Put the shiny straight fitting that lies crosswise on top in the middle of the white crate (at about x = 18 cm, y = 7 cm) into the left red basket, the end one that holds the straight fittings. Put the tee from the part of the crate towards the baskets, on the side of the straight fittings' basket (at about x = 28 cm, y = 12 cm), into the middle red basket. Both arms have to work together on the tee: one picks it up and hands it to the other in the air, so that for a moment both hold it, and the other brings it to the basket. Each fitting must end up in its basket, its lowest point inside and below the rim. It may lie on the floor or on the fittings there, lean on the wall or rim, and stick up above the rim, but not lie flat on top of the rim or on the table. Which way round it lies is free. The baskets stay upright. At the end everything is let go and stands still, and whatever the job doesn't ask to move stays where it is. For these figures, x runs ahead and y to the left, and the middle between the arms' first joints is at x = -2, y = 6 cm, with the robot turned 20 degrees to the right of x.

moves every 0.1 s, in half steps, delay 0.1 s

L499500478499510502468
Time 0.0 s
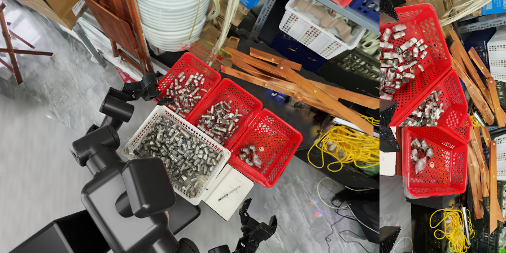C578 R580768219551556565580497441082e484758144 L480771353575558532538502407083e392763274

L499500455501520503468
L495498421502534505472
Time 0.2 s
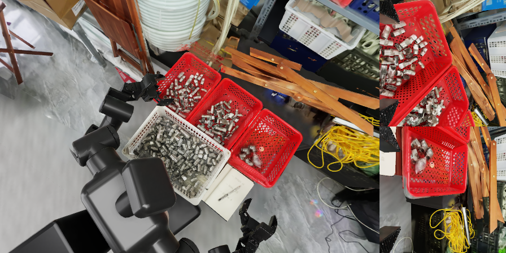C578 R580768219551556565580497441082e484758144 L480771350576559528533502406073e391762273

L493500395499544508484
L489502383500550511500
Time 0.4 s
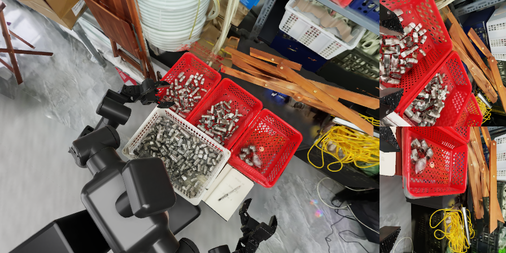C578 R580768219551556565580497441082e484758144 L480770340578560518520503402053e385759272

L489504379501554509500e420448503
L486510376501554509500e423444506
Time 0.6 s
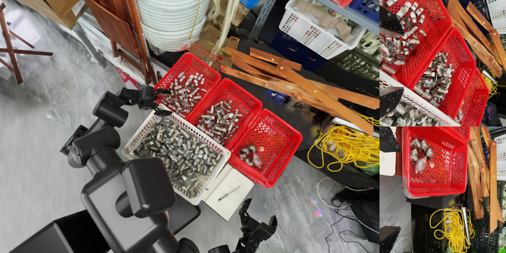C578 R580768219551556565580497441082e484758144 L480770328578562503500504400051e378755271

L481514376500554511500
L482516374500556511500
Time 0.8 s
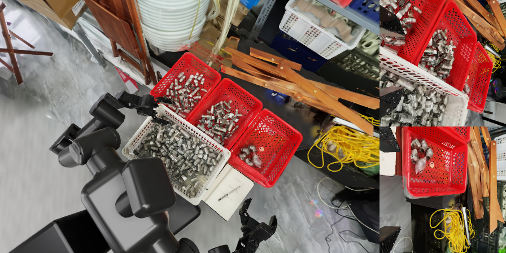C578 R580768219551556565580497441082e484758144 L478771315576564488481504402051e370749272

L482516374500556511500
L483524377498554510500
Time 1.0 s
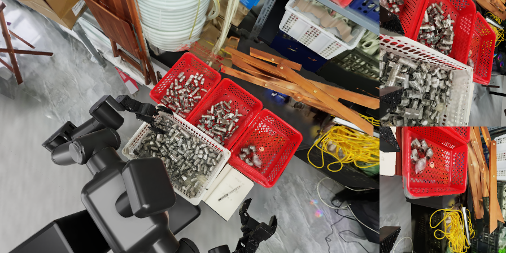C578 R580768219551556565580497441082e484758144 L477772303569567474461504408051e366745275

L484532379499550508500
L488540400500538506500
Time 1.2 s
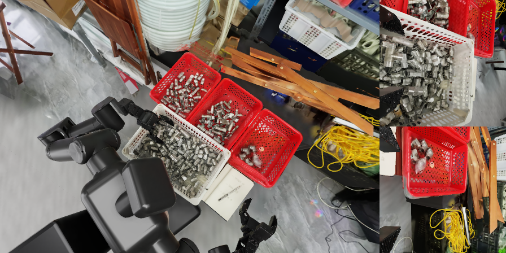C578 R580768219551556565580497441082e484758144 L475775291561569461444503417051e363741279

L490544417498528506500
L491536443499520504500
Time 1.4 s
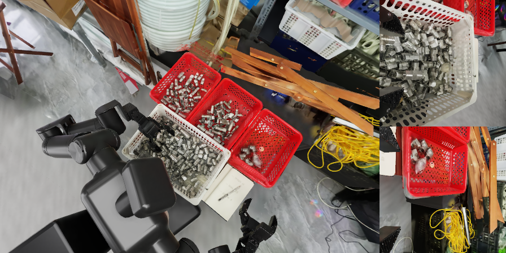C578 R580768219551556565580497441082e484758144 L474778281555570454435502424051e361739282

L493526461499512504500
L496514482e503504499
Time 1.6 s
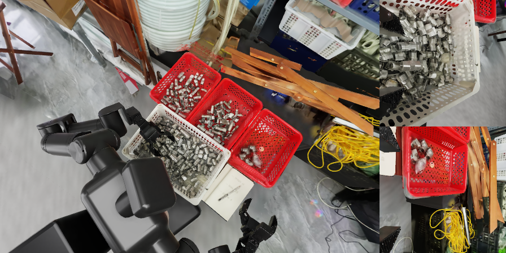C578 R580768219551556565580497441082e484758144 L474781276551571451430501429051e361738284

L498506493e503506492
hold
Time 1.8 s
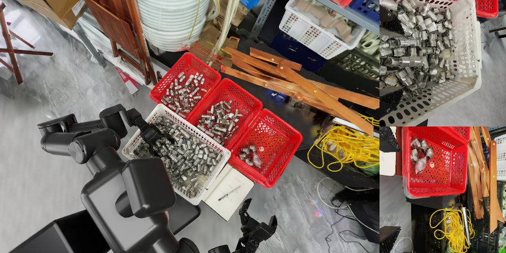C578 R580768219551556565580497441082e484758144 L473783275550571450429500430051e361738285

hold
hold
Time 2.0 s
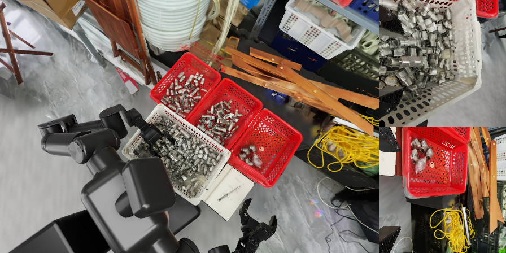C578 R580768219551556565580497441082e484758144 L473783275550571450429500429051e361738284

L508510495
L515518488
L523532479
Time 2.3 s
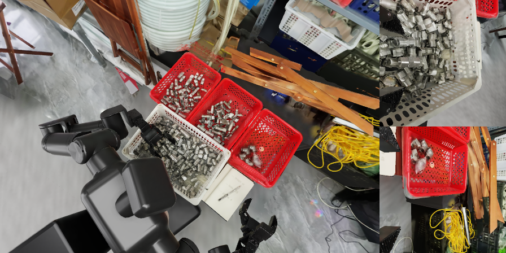C578 R580768219551556565580497441082e484758144 L474784274550571450429500429051e362739285

L528542470500498500500
L526540471
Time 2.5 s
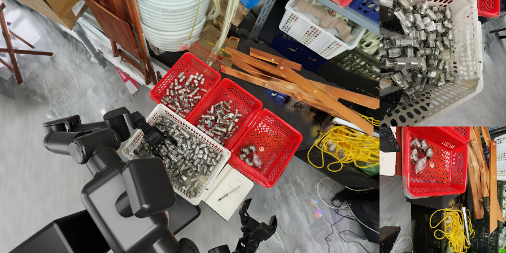C578 R580768219551556565580497441082e484758144 L477788272550571451430500429051e363740286

L520536473
L514526484
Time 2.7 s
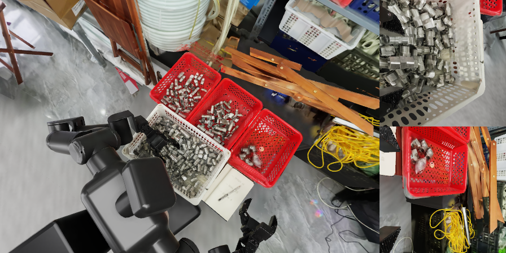C578 R580768219551556565580497441082e484758144 L480792269551571451430500429051e365742286

L509518488e509512488
L506510496500500500460e503508486
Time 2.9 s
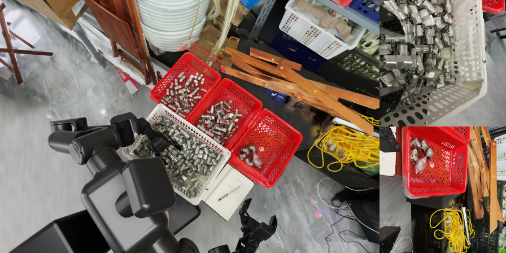C578 R580768219551556565580497441082e484758144 L481794267550571451430500429051e366744286

L503504497500500500460
L500500500501500498460
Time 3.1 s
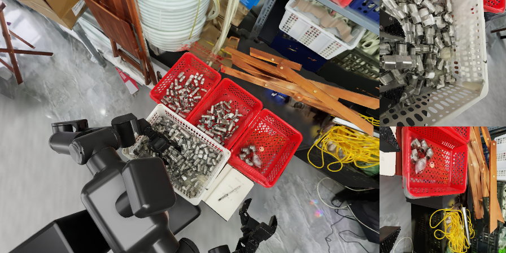C578 R580768219551556565580497441082e484758144 L481795267550571451430500429033e367744285

L500500500500500500476
L499502502500498500480
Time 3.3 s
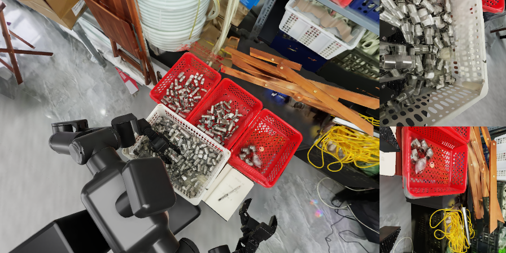C578 R580768219551556565580497441082e484758144 L481795267550571451430501429022e367744285

L500500500500500500480
L498500499500500500480
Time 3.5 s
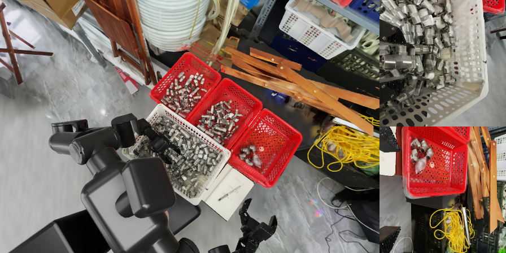C578 R580768219551556565580497441082e484758144 L481795267551571451430501429022e367744284

R483498513498492499489 L497478508
R467496526498484499489 L495454513
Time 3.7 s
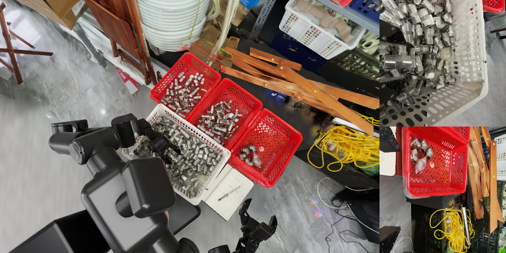C578 R580768219550556566581497441082e484758144 L481794267551571451430500429022e367744285

R439494546496470501491 L496428539500496500490
R420494560493462502495 L498414563501494498490
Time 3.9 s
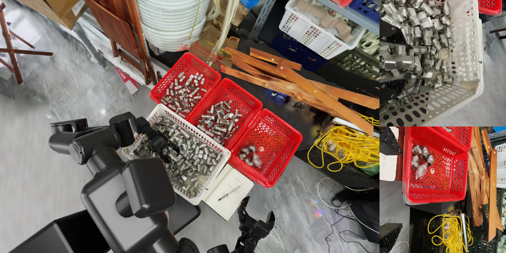C578 R575767222545557569585496448074e485757142 L480789269550571450430499428022e367744285

R409492569492458499500 L510428602503486497490
R401492572492454499500 L519448624503480497490
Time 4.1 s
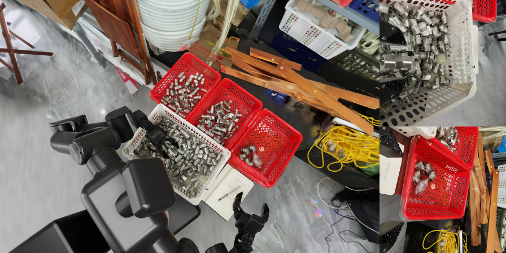C578 R567767229535559573592495460071e488754138 L480781276551571451432499427022e368745287

R399492574491452501500 L521458635503480499490
R403490573491454501500 L519460635503480499490
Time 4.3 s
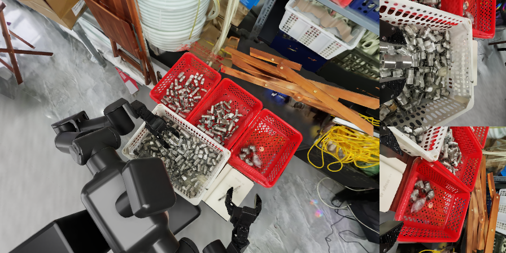C578 R557766236522562576597494477071e494752135 L481776288554571455437499423022e372747290

R402490575492454499500 L520470637503478497490e539516540
R402492577494454500500e605480521 L518480637501478496490
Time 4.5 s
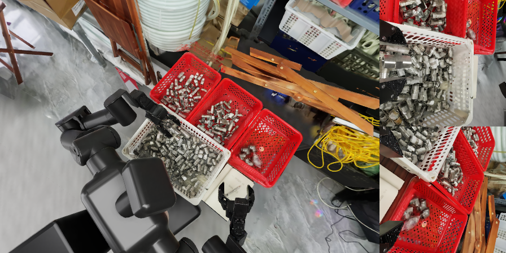C578 R547765244509564576600494493071e503750135 L483773301558571459442499418022e376749294

R404504576494454500500e603480533 L518492637501476498490
R414516573492458497500 L518498637501476498490
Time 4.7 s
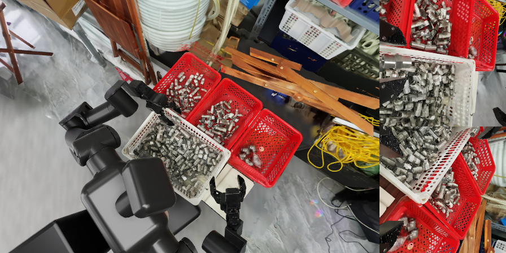C578 R536765252496566575599494510071e513749138 L485772315561570464449500414022e380751298

R407524575492458499500 L520508633501478498490
R404526576492456499500 L522514632501478498490e532492548
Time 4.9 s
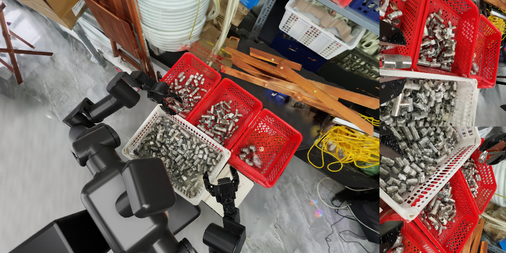C578 R527767259486568572597494525071e523747144 L487773328564570469456500410022e383751302

R407528575492458499500 L532546612501482498490e534498536
R407528573494458500500 L537578592500488500490
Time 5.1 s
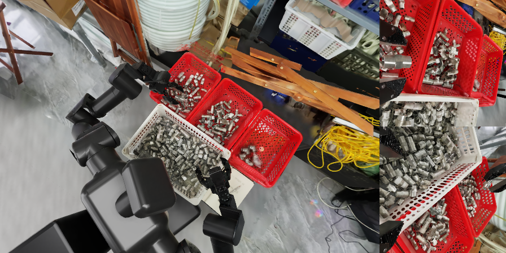C578 R518770267475570567592495539071e531747153 L489775342567570474464501407022e386751306

R409528573494458500500e561482607 L535598566497490501490
R410530571492458499500e551480617 L533600557500492500490
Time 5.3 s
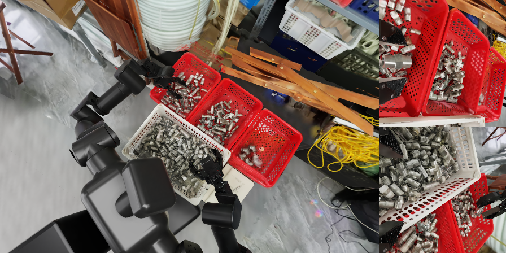C578 R508772274465571561585496553071e537746163 L493784350568570477468500405022e390751308

R415538569492464499500 L523586530
R417548563492468499500 L513568511
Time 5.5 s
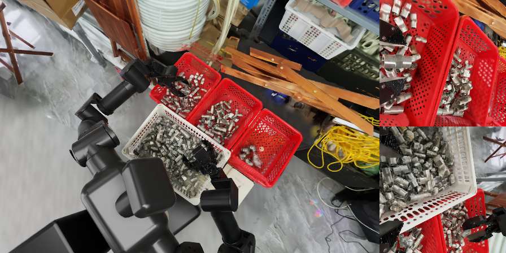C578 R499775282457572554576498564071e541744174 L496794355568570479470501405022e394753308

R433552548494476500500 L508546503
R448548536496484499500 L506532500
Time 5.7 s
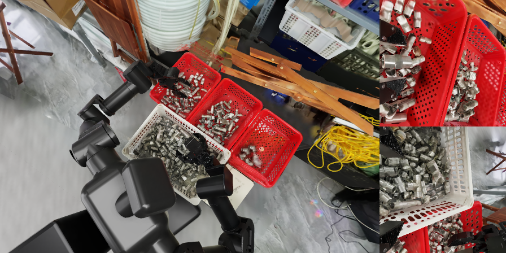C578 R490779288451573548569499572071e542744184 L497800356568570479470500405022e396754308

R464536523496490499500 L504516501500498500530
R472524518498492499500 L502506501500500500530
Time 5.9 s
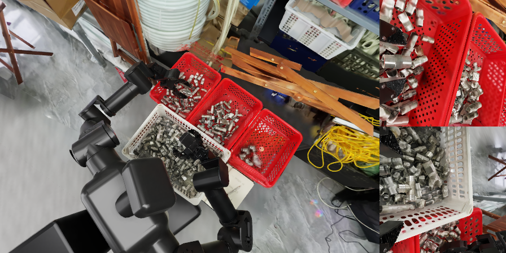C578 R485784291449574544566500576071e541745189 L497803356568570479470500405023e396754308

R490512509 L499500502500500500525
R497506501 L499500502500500500511
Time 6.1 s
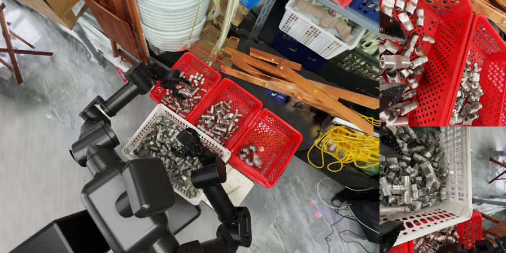C578 R483786293448574543564500577071e540745191 L497804356569570479470500405043e396754308

hold
hold
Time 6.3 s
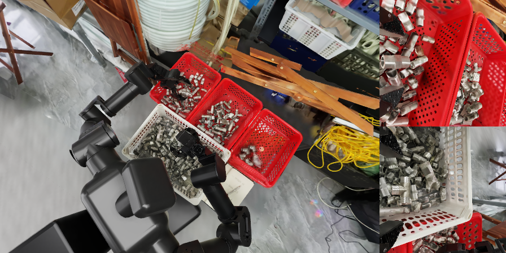C578 R483786293448574543564500577071e540745191 L497804356569570479470500405049e396754308

hold
R493516508 L497472501
R484532515 L493444502
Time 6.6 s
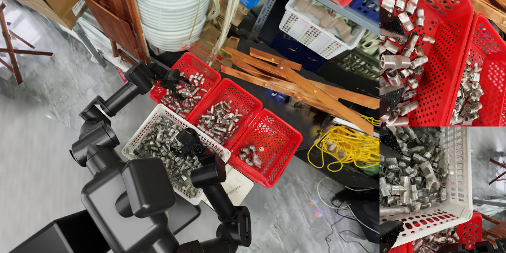C578 R483787294448574543564500577071e540745192 L497803356568570478470500405049e396754308

R472548519 L498406495488500498500
R467558520 L500386483475498497500
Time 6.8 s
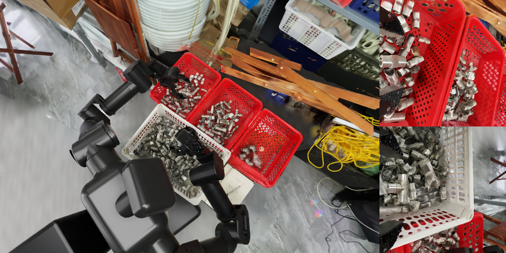C578 R481790296449574543564499577071e538746193 L497796355568569476470497405049e396753309

R474548514 L520388469460498494500
R482534508 L534406453446498491500
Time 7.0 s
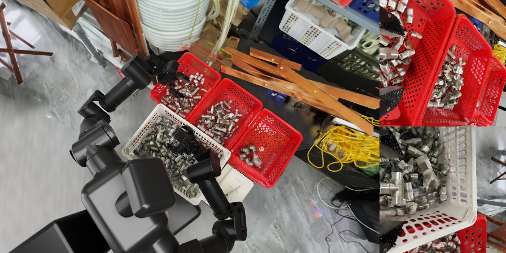C578 R478795298449574543563499577071e536748194 L497785352569565469470486406049e397752312

R492518505498500499460 L541418447440498491500
R496508501497500501460 L540422442439500493500
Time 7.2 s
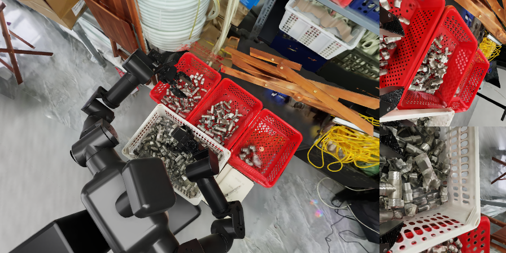C578 R477798299449574543564500577069e535749195 L500776347571555456470467410049e402751315

R498502499499500502460 L536428449445500493500
R500500500500500500460 L534434455450500492500e531494515
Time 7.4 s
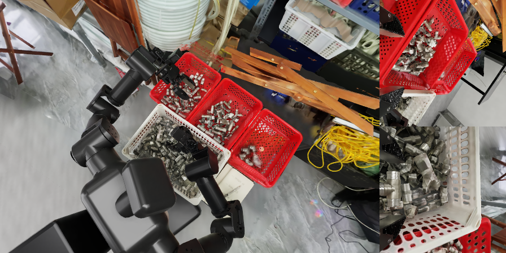C578 R476799299448574542563500577058e534749196 L504768341572543445469449420049e407751317

R500500500500500500460 L525454467463498495500e515492512
R500500500500500500460 L513472481477500498500
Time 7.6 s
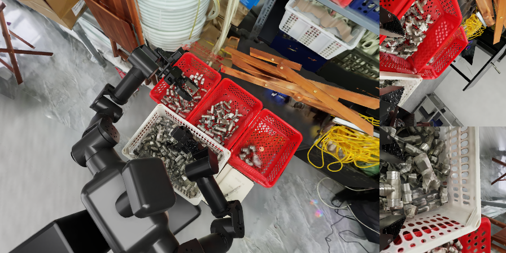C578 R476799299448574542563500577058e534749196 L507762337573531439468437429049e410750319

L505486491487500500500
L503496497
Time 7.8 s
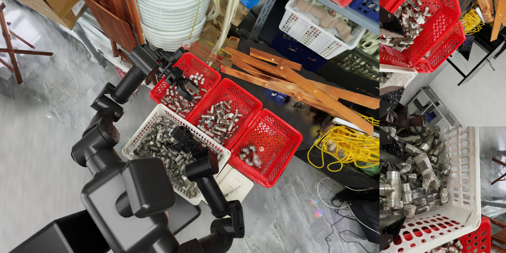C578 R476799299448574542563500577058e534749196 L508760335574527438468433433049e411750319

hold
hold
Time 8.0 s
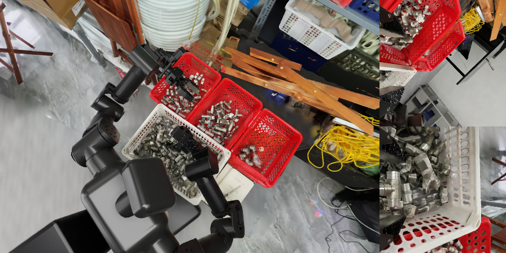C578 R476799299448574542563500577058e535749196 L508759335574526437468432434049e411750319

hold
R503476497
R507452494
R515408499
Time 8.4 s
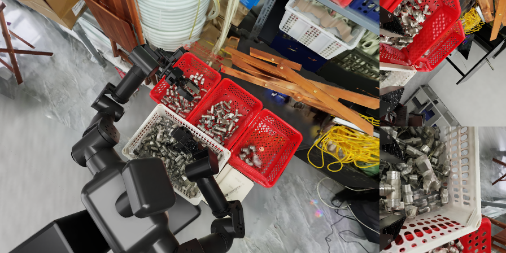C578 R477796298448575541563501577058e535748196 L508759335574526437468432434049e411750319

R523380500505500498490
R555388529528504489490
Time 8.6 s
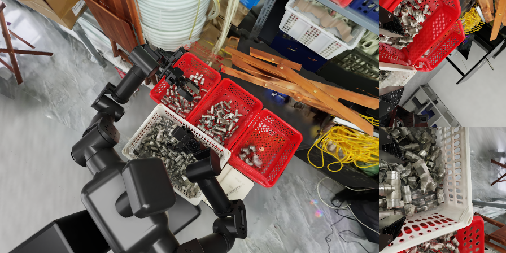C578 R479787297448575541564501577058e538746197 L508759335574526437468432434049e412750319

R579410552547506483490
R593436555550508480490
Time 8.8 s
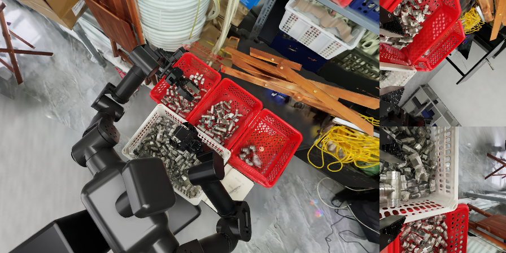C578 R485776301453572552564488576058e541743195 L508759335574526437468432434049e412750319

R588444558550508480490
R580458567550508480490
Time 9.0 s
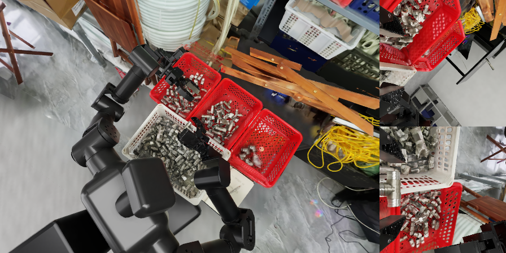C578 R495769308460564566565469569058e543742189 L508759335574526437468432434049e412750319

R577468581550508480490
R560484580542506483490
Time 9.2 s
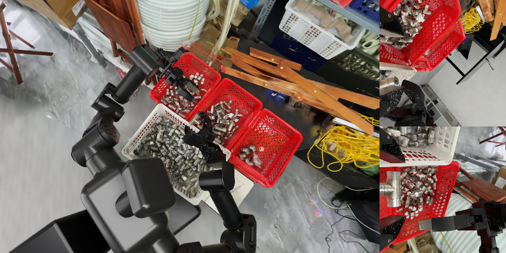C578 R504764316467552579563451559058e543742185 L508759335574526437468432434049e412750319

R550496574535506487490
R531500554524504492490e479520516
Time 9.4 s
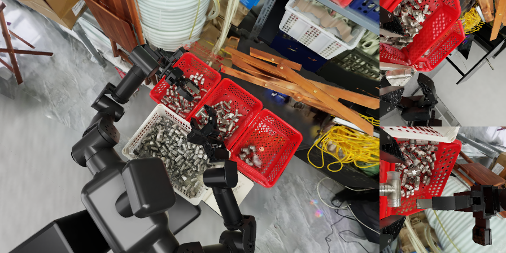C578 R510762324472541587561438549058e542744185 L508759335574526437468432434049e412750319

R521502535515502495490e483516513
R510500519507502498490
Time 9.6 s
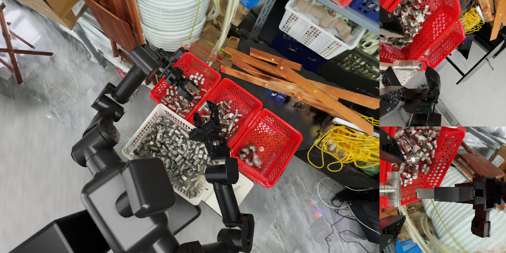C578 R513762329474536590560433544058e541745187 L508759335574526437468432434049e412750319

R506498507
hold
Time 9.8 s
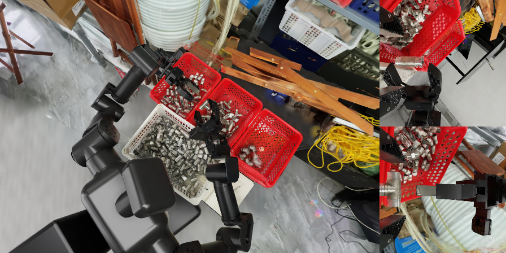C578 R514762331475534590559432542058e540746187 L508759335574526437468432434049e412750319

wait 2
L513506488
L526512475
